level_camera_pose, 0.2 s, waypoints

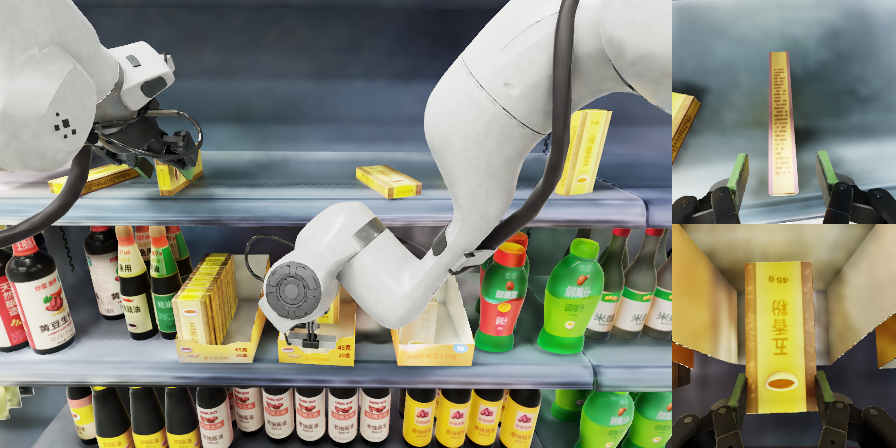R -23 399 708, 8 45 89, -100 1 9, 56. L -268 163 630, 6 67 74, 100 1 -8, 59. Camera 520, 0 37 93, 100 0 0
R494600427508545589400501509056 L433541408506567574600501492059

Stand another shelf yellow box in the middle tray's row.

R494602428506547588400499507043 L433541407505567574600500493002
